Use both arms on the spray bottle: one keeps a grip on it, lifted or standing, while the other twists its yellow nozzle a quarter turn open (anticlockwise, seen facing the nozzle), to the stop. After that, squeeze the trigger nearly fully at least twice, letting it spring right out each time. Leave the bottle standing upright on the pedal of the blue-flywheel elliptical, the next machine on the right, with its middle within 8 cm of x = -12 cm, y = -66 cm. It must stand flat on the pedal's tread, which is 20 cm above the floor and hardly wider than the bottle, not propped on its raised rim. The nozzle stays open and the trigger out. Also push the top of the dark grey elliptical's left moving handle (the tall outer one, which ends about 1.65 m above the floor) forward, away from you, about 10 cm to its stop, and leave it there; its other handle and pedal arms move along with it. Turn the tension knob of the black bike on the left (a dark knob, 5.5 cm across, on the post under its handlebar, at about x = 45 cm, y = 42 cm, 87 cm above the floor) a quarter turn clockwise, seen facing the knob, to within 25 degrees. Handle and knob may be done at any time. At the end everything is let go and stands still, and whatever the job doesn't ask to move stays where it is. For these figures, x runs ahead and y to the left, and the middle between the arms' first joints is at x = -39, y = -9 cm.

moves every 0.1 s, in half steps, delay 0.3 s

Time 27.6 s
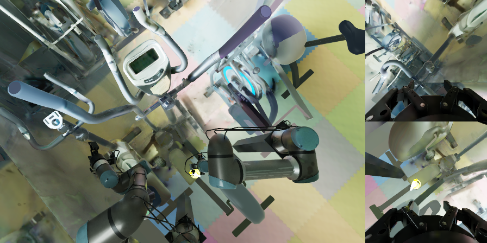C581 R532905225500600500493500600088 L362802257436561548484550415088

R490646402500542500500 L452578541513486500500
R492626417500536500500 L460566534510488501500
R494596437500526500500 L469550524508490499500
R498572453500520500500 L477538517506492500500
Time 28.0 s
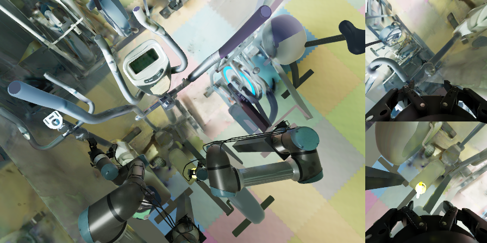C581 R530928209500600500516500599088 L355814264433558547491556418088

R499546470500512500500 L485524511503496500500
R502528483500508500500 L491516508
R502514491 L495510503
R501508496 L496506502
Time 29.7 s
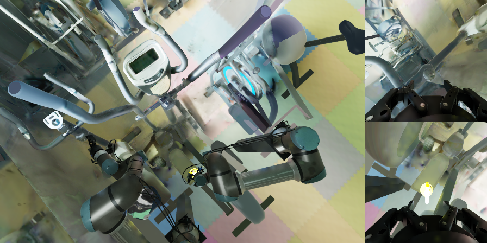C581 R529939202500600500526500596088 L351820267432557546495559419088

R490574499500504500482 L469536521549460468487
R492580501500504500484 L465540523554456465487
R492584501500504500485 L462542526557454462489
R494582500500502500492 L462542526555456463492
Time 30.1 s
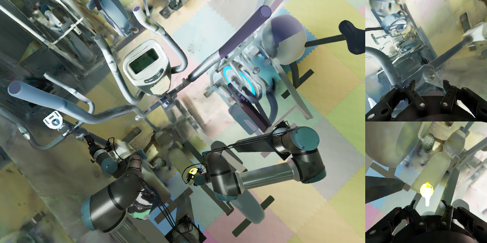C581 R528945202500600500527500596074 L349823268431557545510569429081

R496578502500502500492 L461540527553458466494
R499568502 L464536524544464470500
R499560502 L468530522538468474500
R499546502 L474524518530476481500
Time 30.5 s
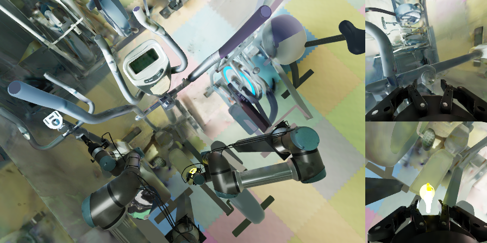C581 R528955202500600500528500596059 L344828271431557546533580450070

R500534500 L480518514523482485500
R500522500 L487512510513490490500
R500512500 L492506506508494494500
R500506500 L497504503
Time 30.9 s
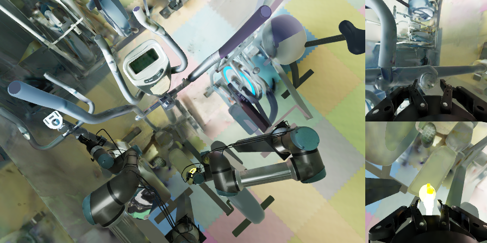C581 R528962202500600500528500596057 L340832273431557546547582468069

hold
hold
hold
hold
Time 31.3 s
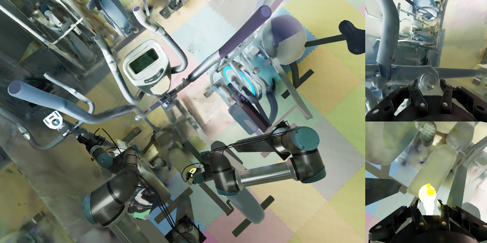C581 R528964202500600500528500596057 L339832274431557546549582471069

hold
R499500502500500500484 L500500500500500500486
R500500500500500500484 L500500500499500502486
R500500500500500500460 L500500500499502502486
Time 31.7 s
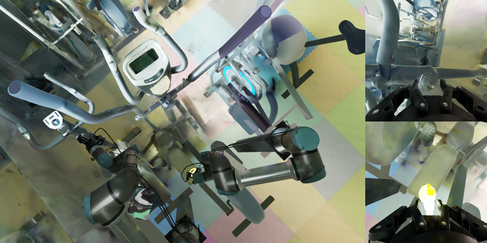C581 R528964202500600500529500596057 L339832274432557546549582471069

R500500500500500500460
R500500500500500500460 L499498502499502502495
R500500500500500500460
R500500500498500499470
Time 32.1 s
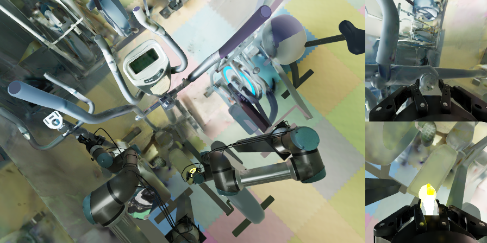C581 R528964202500600500529500596041 L339832274432557546549582471055

R500500500498500499470
R500500500500500500470
hold
hold
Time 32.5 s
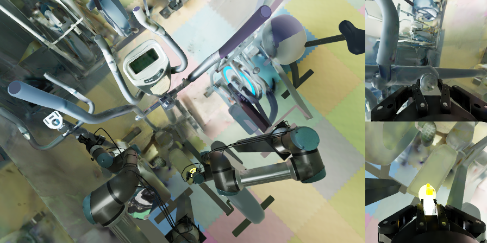C581 R528964202500600500529500596031 L339832274432557546548582470055

hold
R500488500 L500500500485512511500
R498478499 L500500500469526521500
R498456499 L500500500438550542500
R496436499 L500500500414570558500
R494416498 L500500500392588574500
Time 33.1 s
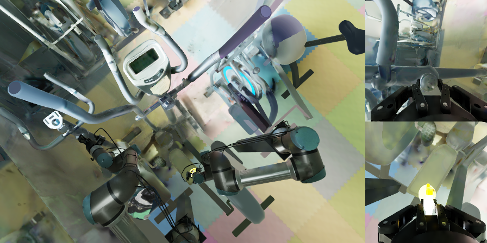C581 R528964202500600500529500596031 L339832274432557546546582467055

R494404498 L500500500377600582500
R494394498 L500498500372604585500
R494390498 L500498500371606587500
R496386499 L500498500383596579500
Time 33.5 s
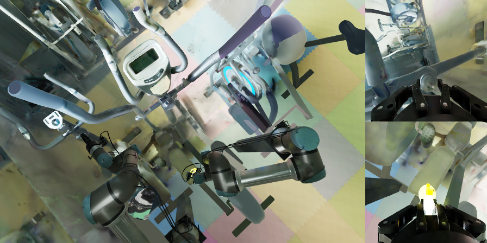C581 R528955202500600500529500596031 L339832274432557546505566425055

R496384499 L500498500396586569500
R496390499 L500498500420566553500
R496396499 L500496500445546537500
R496410499 L500496503468528522500
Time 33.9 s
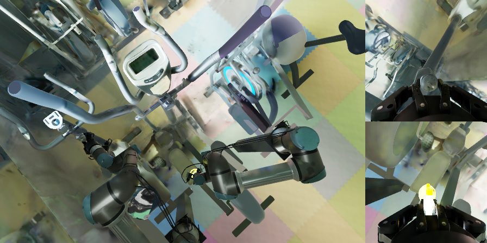C581 R528943202500600500529500596031 L339833274431557545462525411055

R496422499 L500496503481516513500
R496440499 L500496503491508508515
R496454499 L500496503495506503515
R496470499 L500496503497502503515
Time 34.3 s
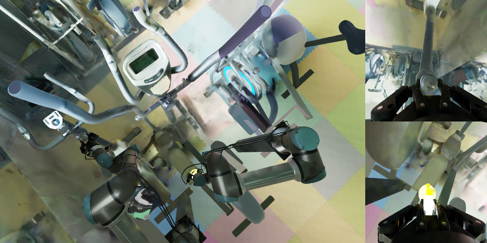C581 R528932202500600500529500596031 L339833274431557545444498417055

R496480499 L500496503499502502515
R496488499 L500496503499500502506
R496492499 L502496501
R494494498 L500496500
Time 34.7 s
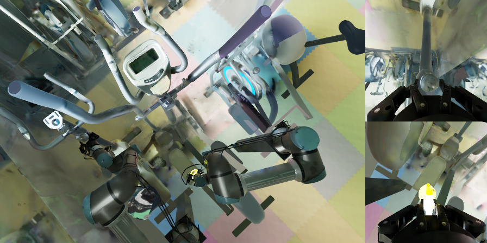C581 R528927202500600500529500596031 L339833274431557546442496419070

R494496498
R494496498
R496498499
hold
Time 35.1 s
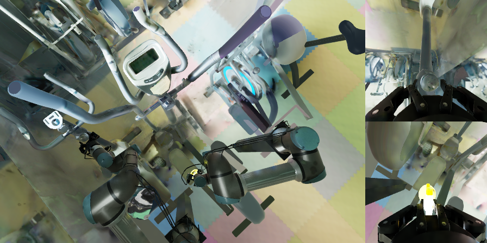C581 R528926202500600500529500596031 L339832274431557545442495419071

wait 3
R500486503498494499490 L516488490
R502472504498490499490 L530476481
R506446521498482499490 L564454465503504500500
R510428535500474500490 L593434453504506501500
R515412560500468500490 L632424447509514502500
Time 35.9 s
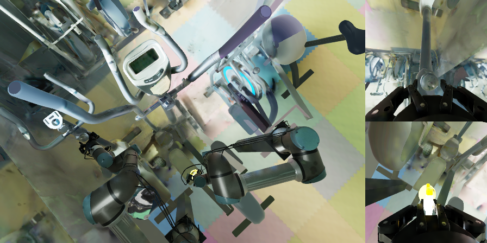C581 R527925202500600500527500596031 L341831273431557545442495418071

R516402580500462500490 L663420448513524503500
R519398595500460500490 L689424454517534504494
R522396603500458500490 L705430460520542504494
R523396609500456500490 L716434466522546505491
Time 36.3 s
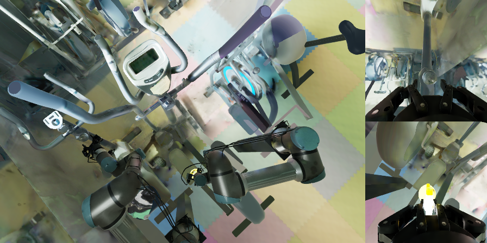C581 R528917207500600500517500599031 L352824268433555549440497420071

R524396610500456500490 L722436469523548507490
R524396613500456500490 L725440471526550506492
R524396613500456500490 L726444475526550506494
R526396614500456500490 L730454481526550506493
